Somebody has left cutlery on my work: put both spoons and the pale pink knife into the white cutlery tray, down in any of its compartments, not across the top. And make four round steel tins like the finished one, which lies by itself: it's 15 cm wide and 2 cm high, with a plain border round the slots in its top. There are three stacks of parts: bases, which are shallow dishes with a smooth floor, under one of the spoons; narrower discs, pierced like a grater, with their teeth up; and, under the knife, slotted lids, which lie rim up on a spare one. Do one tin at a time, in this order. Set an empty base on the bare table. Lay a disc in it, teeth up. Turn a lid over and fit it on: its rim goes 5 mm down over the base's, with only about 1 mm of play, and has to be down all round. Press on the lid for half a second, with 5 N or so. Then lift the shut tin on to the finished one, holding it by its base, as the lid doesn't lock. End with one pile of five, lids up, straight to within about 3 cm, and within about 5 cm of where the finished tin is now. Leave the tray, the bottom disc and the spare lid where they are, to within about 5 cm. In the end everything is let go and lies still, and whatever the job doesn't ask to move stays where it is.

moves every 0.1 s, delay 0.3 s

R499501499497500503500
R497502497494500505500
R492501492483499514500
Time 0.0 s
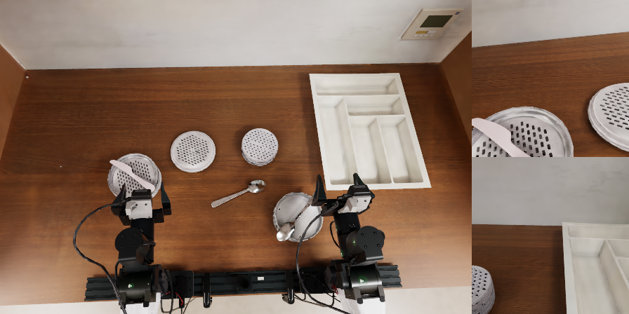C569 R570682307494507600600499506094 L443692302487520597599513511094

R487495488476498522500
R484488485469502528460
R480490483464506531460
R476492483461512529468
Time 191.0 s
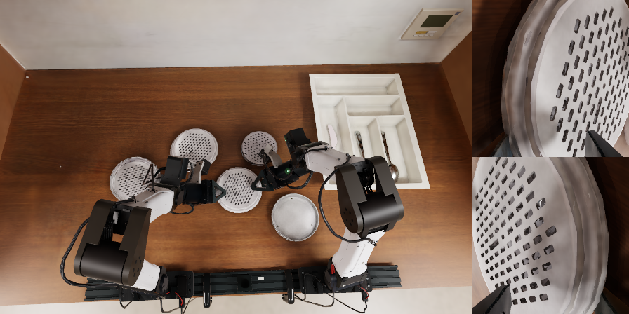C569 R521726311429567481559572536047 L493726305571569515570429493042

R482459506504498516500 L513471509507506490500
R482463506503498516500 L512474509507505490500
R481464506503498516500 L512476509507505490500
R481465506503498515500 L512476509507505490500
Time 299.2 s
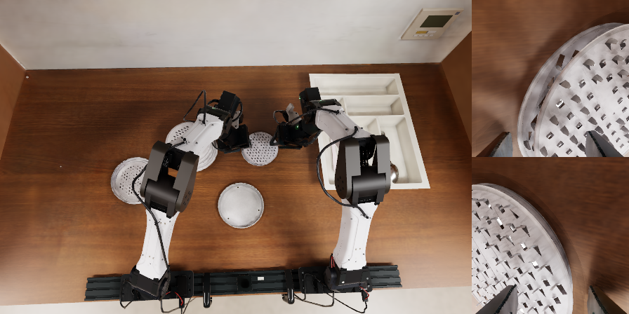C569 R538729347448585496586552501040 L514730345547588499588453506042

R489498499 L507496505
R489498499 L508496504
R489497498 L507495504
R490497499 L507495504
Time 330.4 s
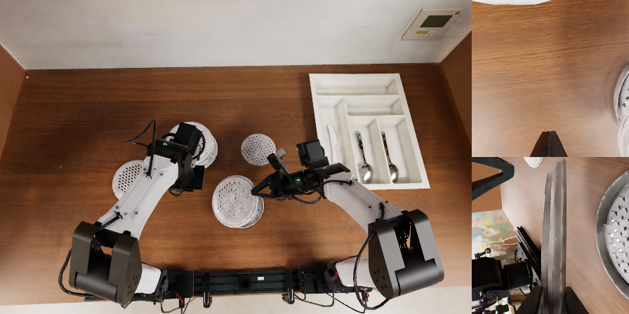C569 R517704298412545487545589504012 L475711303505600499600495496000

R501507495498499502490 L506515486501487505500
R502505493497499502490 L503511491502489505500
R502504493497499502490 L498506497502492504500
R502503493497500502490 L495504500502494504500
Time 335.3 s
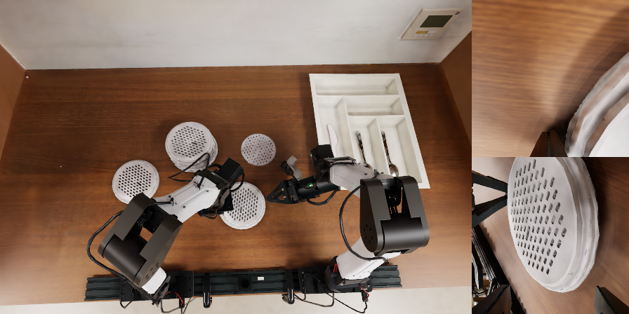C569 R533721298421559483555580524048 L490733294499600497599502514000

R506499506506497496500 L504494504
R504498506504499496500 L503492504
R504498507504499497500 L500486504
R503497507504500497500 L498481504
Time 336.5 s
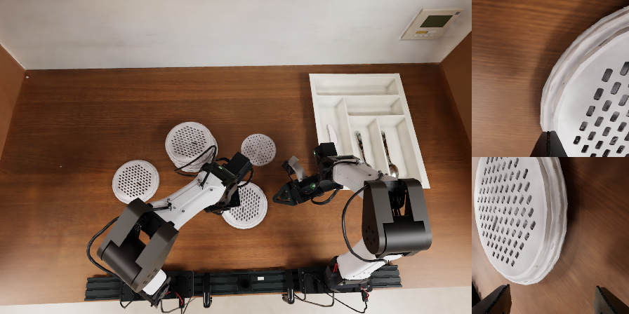C569 R537723300427567485559572536048 L498723296500600498599501513000

L521500505
L519501504
L513499503
L509500503
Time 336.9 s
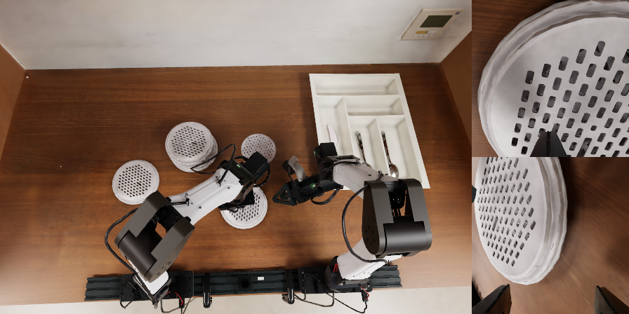C569 R537723300427567485559572536048 L506724297499600498599501513000

L507501504
L507504503
L506502503
L505503502
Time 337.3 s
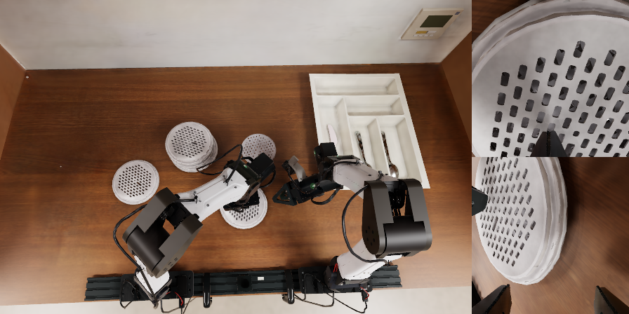C569 R537723300427567485559572536048 L508726297499600497599502514000

L504505501
L503505500
L502506500
L501506499
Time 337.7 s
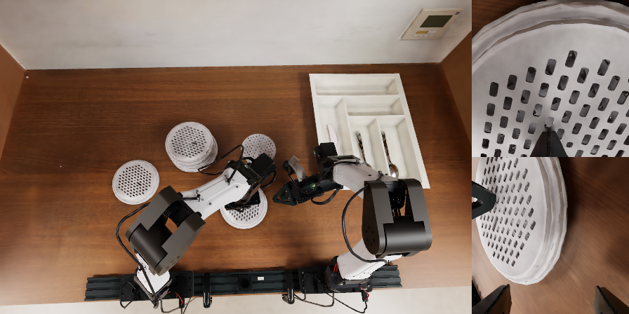C569 R537723300427567485559572536048 L509727298500600498599501514000

L501506498
L500506498
L500506498
L500506497
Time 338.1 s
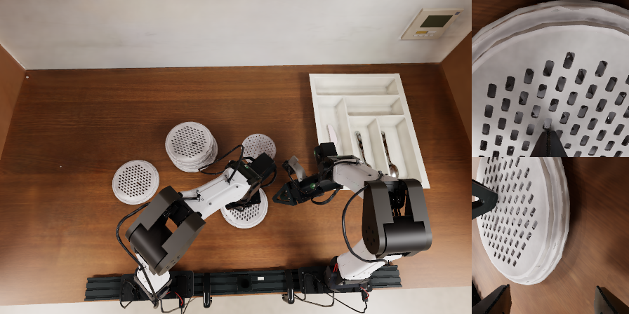C569 R537723300427567485559572536047 L509727298500600499599500514000

L500506497
L500506497
L500506497
L499506497
L499506497
L499506497
L499506497
L499506497
L500506497
L499506497
L500503498
L500501498
L500492499
L500483499499500500500
L497473500500500490500
L495463504502500480500
L485454502506501466540
L479452501509504456540
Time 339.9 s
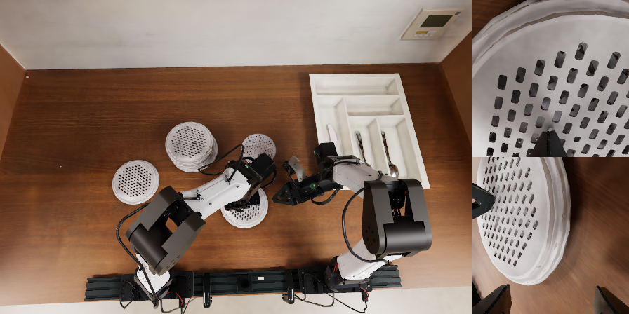C569 R537723300427567485559572536047 L508727297499600496599501514000

R497500501 L476460495514509454524
R495501501500501500500 L480468491518513456500
R492502502500503500500 L487485487519515465500
R488503501500503500500 L493496487518515472500
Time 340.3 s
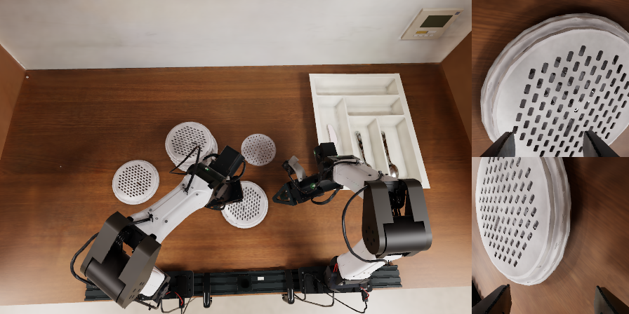C569 R537723300427567485559572536047 L500715300539592509590460518041

R484506497498504500500 L500511488512513482500
R484509493495505500500 L502519490508510489500
R487511490493505500500 L504522493504507494500
R491512490493504500500 L501525493501505497500
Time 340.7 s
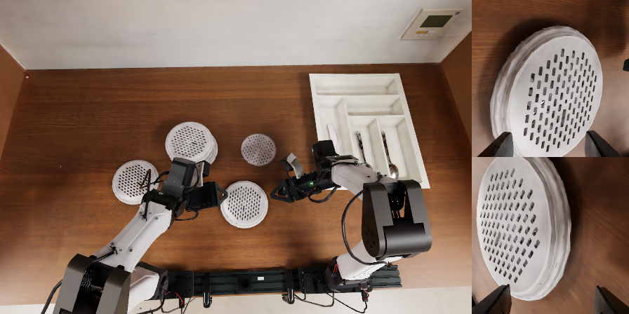C569 R534723303427567490560571538047 L494715299566573520574433501041

R495513489494503499500 L500520495501503498500
R498514488494502499500 L499517496501503498500
R499513487494501499500 L500511497
R500512488495500499500 L500506498
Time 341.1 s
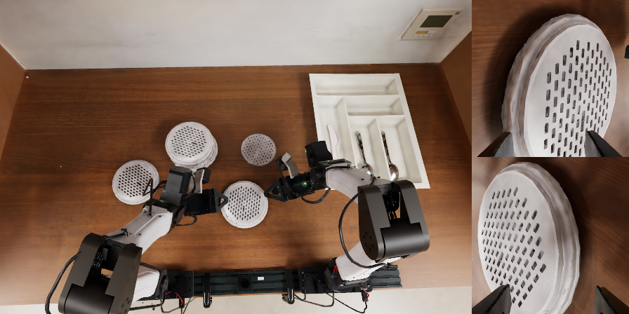C569 R530724304426567493561571535047 L495724298570569519571429496041

R500511488495499499500
R500511488495499499500 L500498499
R500511488495499499500 L500497500
R500511488495499499500 L499497500
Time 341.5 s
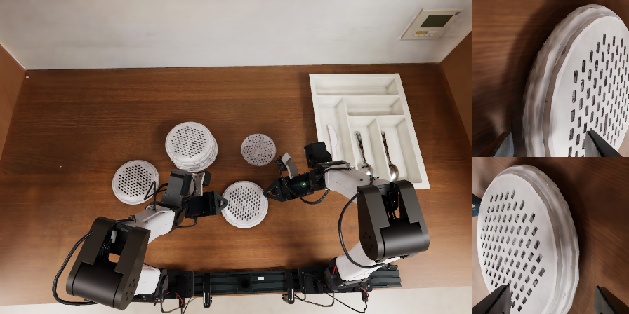C569 R530724304426567493561572534047 L495728297570569518570429496041

R500510489496499499500 L500497500
R500507493 L500497500
R500503497 L500498500
L500498500
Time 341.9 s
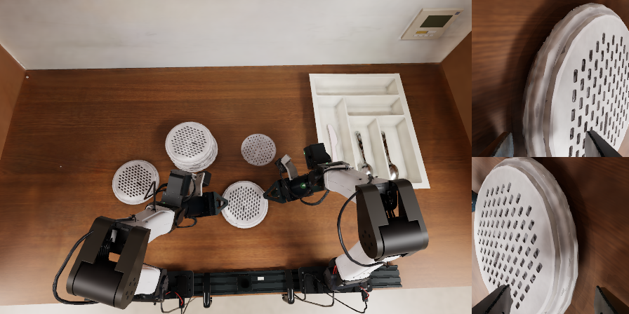C569 R530726302426567491561572531047 L495728297571568518570429495041

L500498500
L500498501
L500498501
L500498501
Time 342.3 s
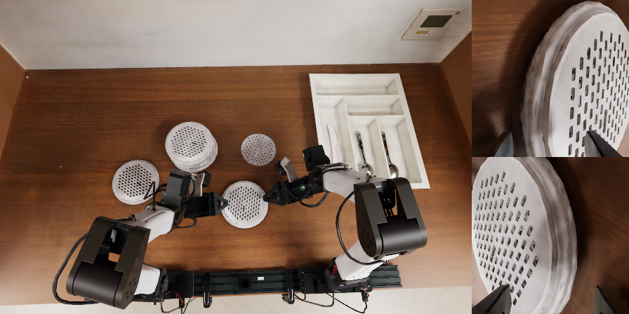C569 R530727301426567490561573531047 L495728297571568518570428494041

hold
hold
hold
hold
R498501499 L501500499
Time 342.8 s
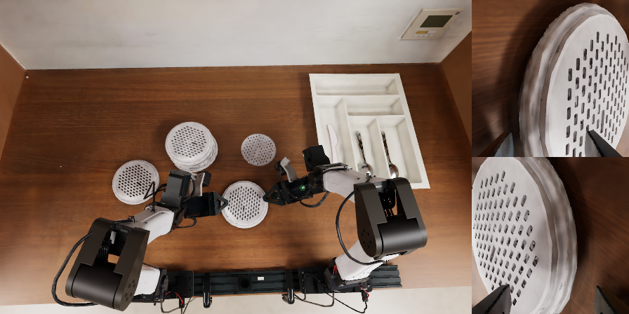C569 R530727301426567490561573531047 L495727297571567518569428493041

R496501497500498499500 L502501498500501501500
R494502494500496498500 L505501495499502501500
R493502494500496498500 L507502493499503501500
R495502495500497498500 L507501494500503501500
R496502496500497498500 L507502494500503502500
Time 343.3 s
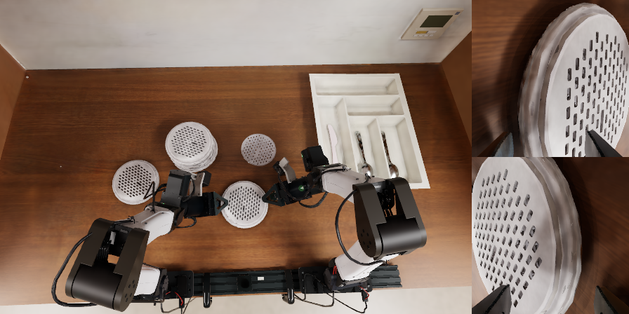C569 R528727300426567489561572533047 L495727297571568518569428494041

R496502496500497498500 L507502494500503502500
R496502496500497498500 L507502493500503502500
R496501497 L506502494499503501500
R496500498500498499500 L506501495
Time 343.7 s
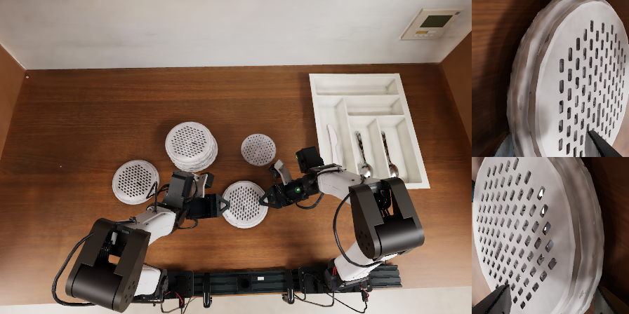C569 R526728298428568486560572536047 L497727295572568516570429491042

R497499498 L505500496
R498499499 L505500497
R498499499 L505500497
R498499499 L505500497
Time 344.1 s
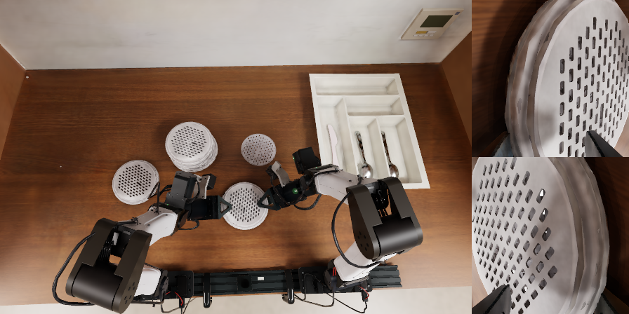C569 R526728297429569484560571537047 L498728294571569514570430491042

R498499499 L505500497
R498499500 L505499497
R498499500 L504499498
R498499500 L504499498
R498499500 L504499498
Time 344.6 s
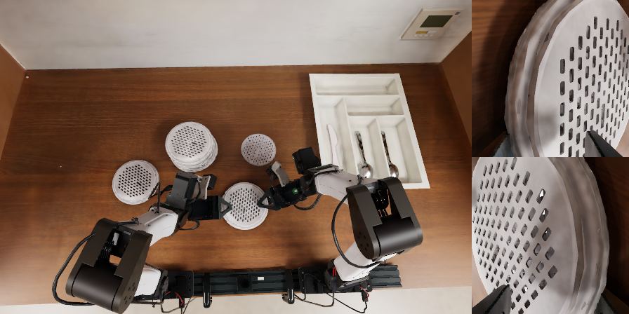C569 R526728297429569484560571537047 L498728294570570514571430490042

R496497500501499501500 L505498498500502498500
R495495500501499502500 L506496499500502498500
R492491501501498505500 L508493500501503496500
R489487501501498507500 L511489501502504494500
R487481502501498510500 L512484504503505492500
R485476503501499514500 L514478506504506490500
R483468508502499515500 L514473506504507489500
R482460513503499516500 L513468506504508488500
R482455513504499517500 L513463508506508488500
R483451515506499516500 L513459511508507488500
R484454511505499516500 L514461511508507489500
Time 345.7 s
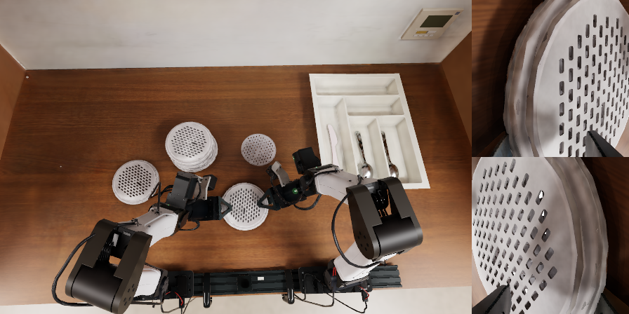C569 R526727297429568483560572535047 L498727292571570512571430492042

R484459510504499515500 L514464511508506490500
R484465508503499515500 L514470511507506490500
R484468506503499515500 L514473511507506490500
R485469506503498515500 L514474511507506490500
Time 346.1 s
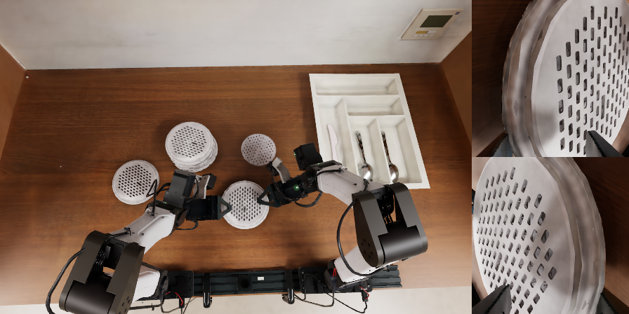C569 R525722299428568485560571537047 L498723292572569511569429491042

R485469505503498515500 L514474511507506490500
R485470505503498515500 L514475511507506490500
R485470505503498515500 L513475511507505490500
R485470505503498515500 L513475511507505490500
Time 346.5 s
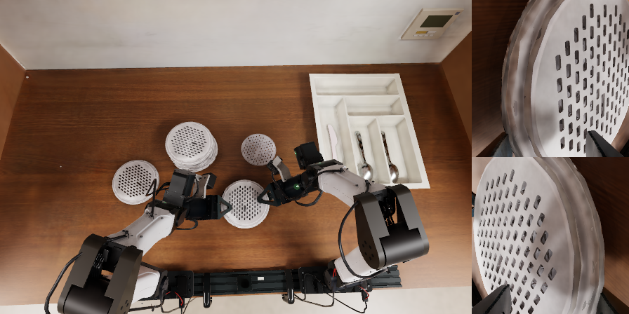C569 R525722299428567486560572536047 L498722292572568511569428491042

R485470505503498515500 L513475511507506490500
R486473499501498514500 L513474512508506491500
R488475494499498513500 L512472514509506491500
R486466497500498513500 L509464517509505491500
R483457501502498513500 L507457520510505491500
R478450508503498513500 L503450525511505491500
R474446514503497512500 L499448526511505491500
R470449517502497511500 L495452527509505492500
R467454519501497511500 L492457529508505492500
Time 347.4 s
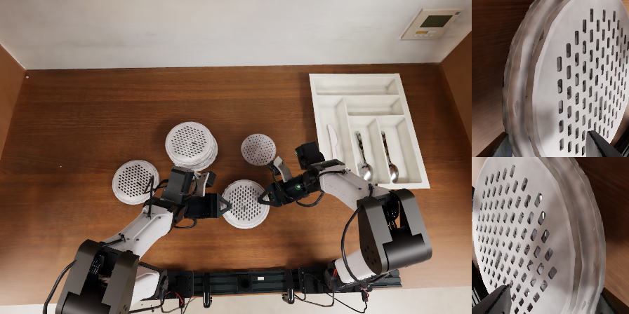C569 R525717298427567485560572535047 L497717294573568510569428491042

R466457520501498511500 L491460530508505491500
R465460520500497510500 L491464529508506491500
R465463519499497509500 L490467528508506491500
R464464520499497509500 L490468529508506491500
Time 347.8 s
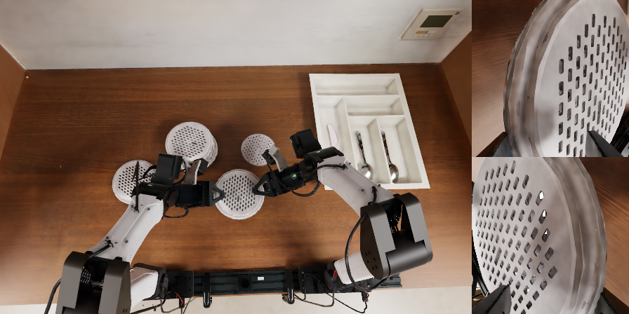C569 R519708305427567485559572537047 L491707301573568512569428492042

R462465521499497509500 L488468531508506491500
R461465521499497509500 L487469532508506491500
R461467521499497509500 L488471532508506490500
R462468519499497509500 L489472532509506490500
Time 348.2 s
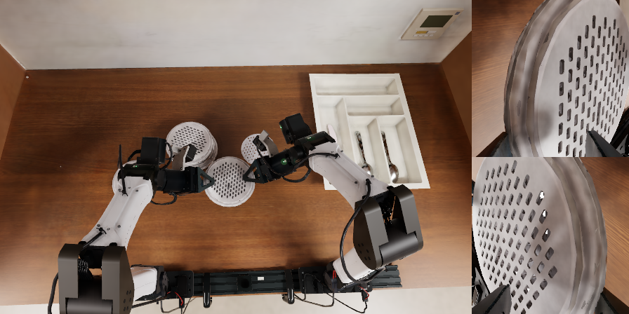C569 R512702312427567485559573536047 L484701308573568512569428492042

R460469519499496509500 L488473532509505490500
R459469520499496509500 L486474533508505491500
R458470520500496509500 L486475533508505491500
R459471518500496509500 L487478533508505491500
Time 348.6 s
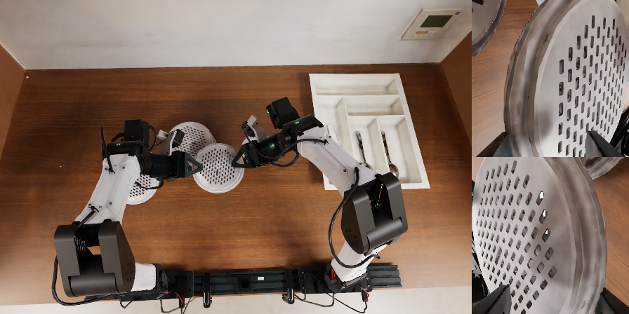C569 R504697321427566485559573536047 L476697317573567512568427492042

R459473516499496508500 L488480532508504491500
R459474516499495508500 L488481532507504491500
R458476517500495508500 L487483533507504491500
R458477518501495508500 L487486534507504491500
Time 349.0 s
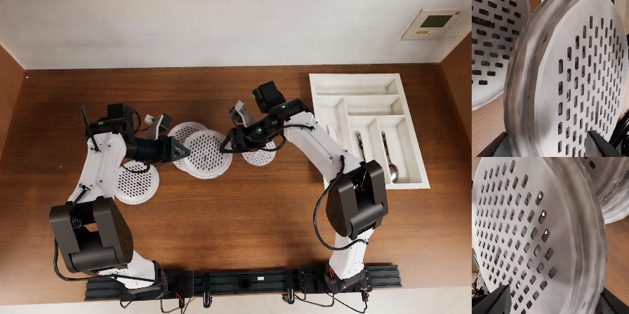C569 R495694330427566485559573536047 L467693326573567513568427490042

R460482515501495508500 L488492531507503492500
R462486512500495508500 L491496528506503492500
R469487503500495508500 L498496519505503492500
R474489499500496508500 L503502512504503492500
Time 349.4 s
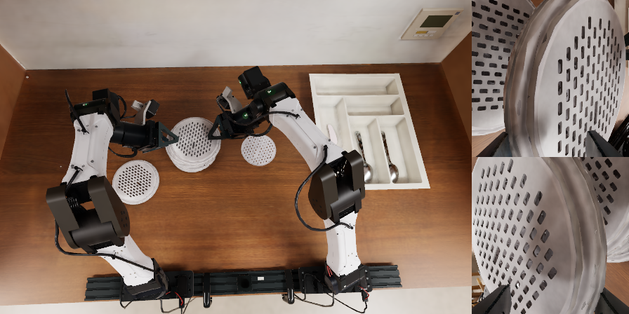C569 R487692339427567485559572536047 L459691336574566514568427489042

R478489496501496508500 L507505506502503492500
R478489497502495508500 L508507505501502492500
R478489496502495508500 L508509505501502492500
R479487495502495509500 L509506504501502492500
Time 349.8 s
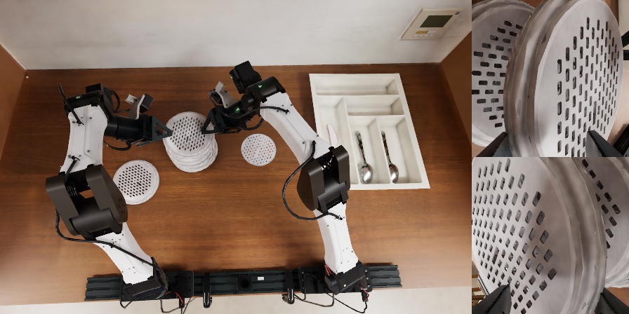C569 R484695342427567484560573535047 L456693339574566514568427488042

R480487492501495509500 L509505503501502492500
R481489488499494508500 L510505502501502492500
R482492485497494507500 L511505502500502492500
R483494483497494507500 L511506501500502491500
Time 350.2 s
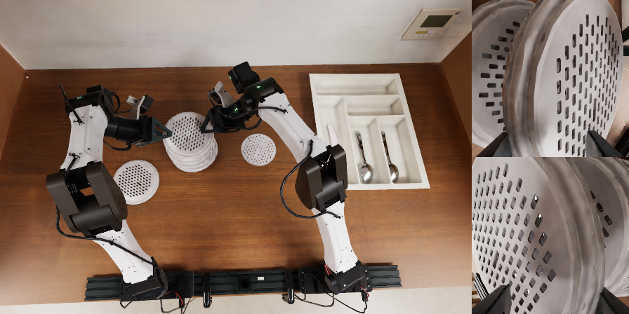C569 R483696344427567486560572536047 L455695339574566513567427488042

R483495483497494507500 L511505501500502492500
R483494483497494507500 L511504501501501492500
R482489485498494508500 L511502502501501492500
R482487486498494508500 L511500501500501492500
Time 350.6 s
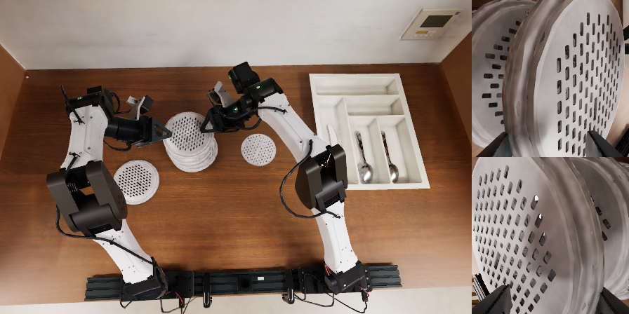C569 R483698344428567485560572535047 L455696339574566512567427488042

R482487486498494508500 L511499501500501492500
R482487486499494508500 L511499502501501492500
R482486486499494508500 L511499502501501492500
R482487486498494508500 L511499501500501492500
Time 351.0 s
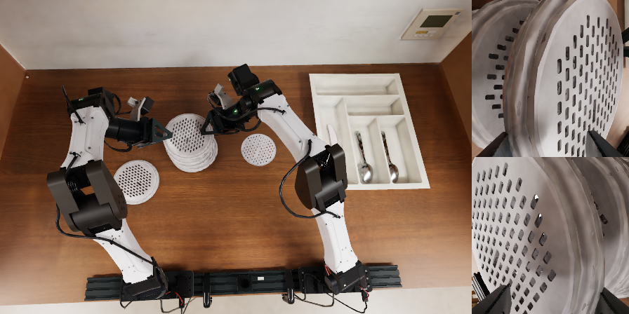C569 R483699343428568485560572534047 L455697340574566513567427487042

R482487486498494508500 L511499501500501492500
R482487486498494508500 L511498502501501491500
R482487486498494508500 L512497502501501491500
R482488486498494508500 L513496502501501490500
R482489486498494508500 L515494503502502489500
R482493486498494508500 L514497503501501489500
R482497487498494508500 L514499505501501489500
R482502488498494508500 L513504505500501490500
R482504488498494508500 L512509505500501490500
R482506488498494508500 L512513504500501490500
R483507486497494508500 L513515502500501490500
R483504486497494508500 L513515500499501490500
R483502486497494508500 L513513500499501490500
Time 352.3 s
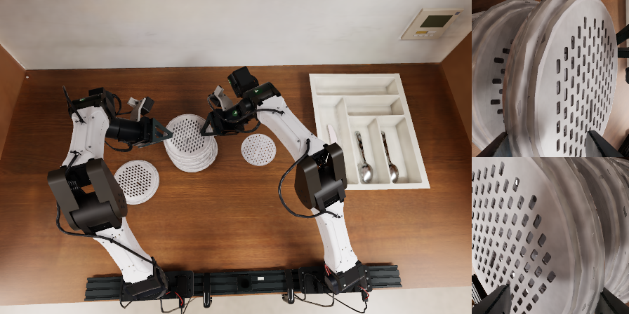C569 R483703344428567485560572535047 L455699341574566513567427487042

R482498487498493508500 L513509500499501491500
R482495487498494508500 L513507500500501491500
R482495487498494508500 L513505500499501491500
R483494487498494508500 L513503499499501491500
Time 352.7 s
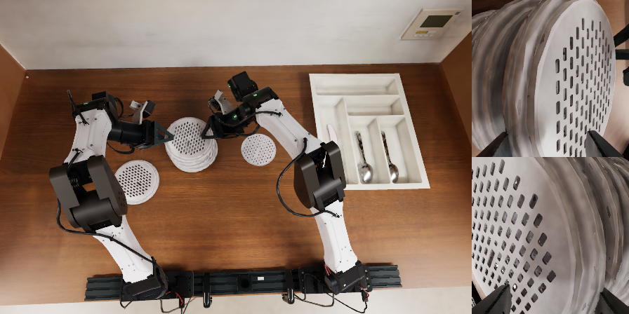C569 R483707344428568485560572534047 L455703341574565514567427487042

R485495488498494507500 L511504499498501492500
R487497489498495506500 L508506499498501494500
R497501497499498503500 L499512497497500497500
R506506505501500500500 L491517496497499501500
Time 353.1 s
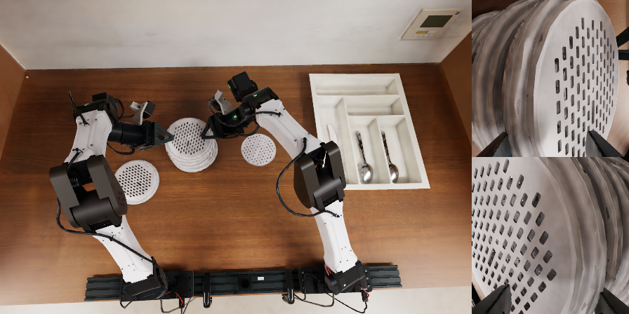C569 R483707344428568485560572535047 L455704341574565514567427487042

R512503506501501500500 L484514499498499503500
R518500508502501499500 L477510502500499504500
R520499507501501500500 L477508500500500503500
R520497507 L476507498
R522490509 L477503497
R521481510503500502500 L478499497
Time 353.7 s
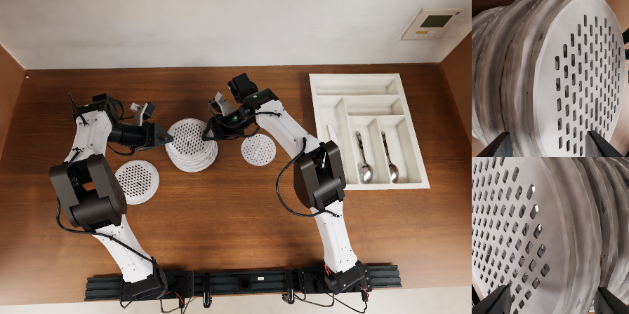C569 R483708343428568484560572535047 L453705340574566513567427488042

R519470510504499503500 L479489499
R516460511506499504500 L480482500
R511459513507500505500 L483485501501501502500
R508464512507500505500 L485490502
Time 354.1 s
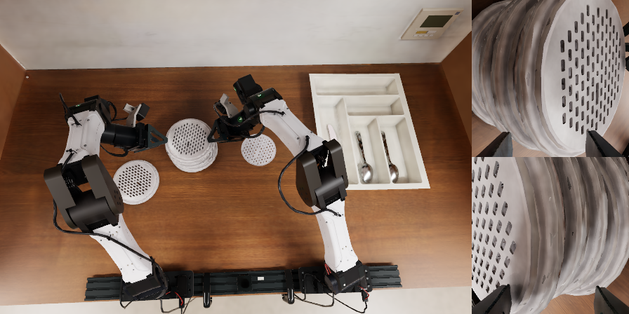C569 R489710342431569480563572531047 L450702338574566512567427489042

R507468512507500504500 L486498502502500503500
R506471512507500504500 L487503502
R506474513508501504500 L488504501
R507477512507501504500 L488504501
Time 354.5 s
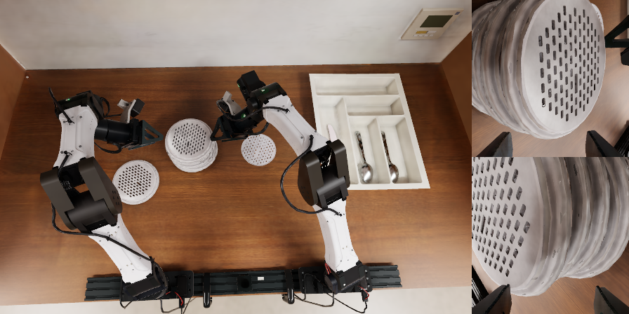C569 R490706342431569479562572531047 L449697338574566512567427488042

R507478511506501504500 L487504501
R507478511506501504500 L487504501
R506479510506501503500 L489503501
R503481507505501503500 L494503501
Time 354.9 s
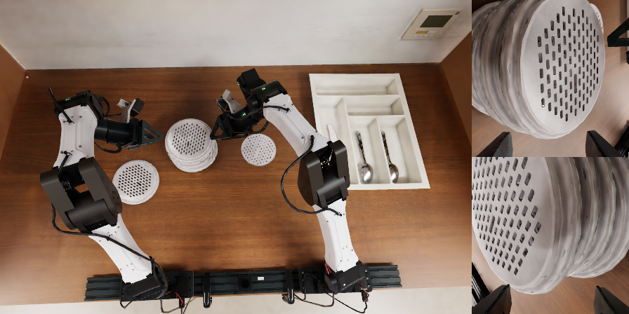C569 R490704342430569480561572532047 L448697338574566512567427488042

R500487503503500502500 L498503501
R499495501 L500503500
L500502500
R500504500
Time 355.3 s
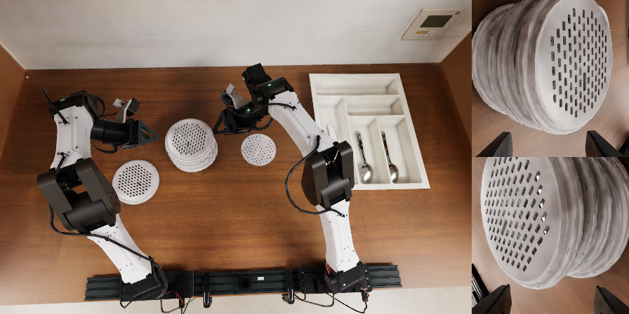C569 R491699345428567484560572535047 L445697338573567513569429487042

R500505500
R500504499
R501505499
R501505499
R501505499
R500505500
R500505499
R500504500
R500505500
R500504500
R500504500
R500504500
R500504500
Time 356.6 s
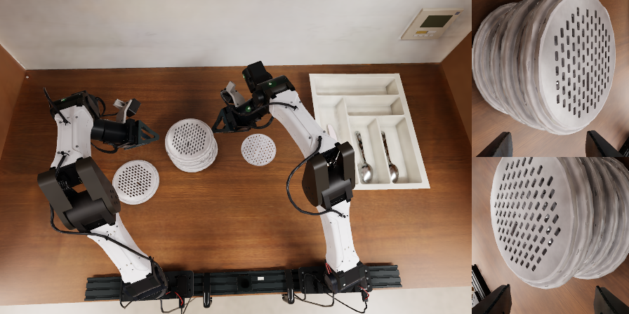C569 R491698345427567484559572536047 L445698338573568513569428487042

R503500500 L498495500
R505495501 L496491499
R510483503 L490482499
R514473506 L484476499502499501500
R520466508504500501500 L477470499505497503500
R524464509504499502500 L473468498507495504500
R524467509504499502500 L473469496508494505500
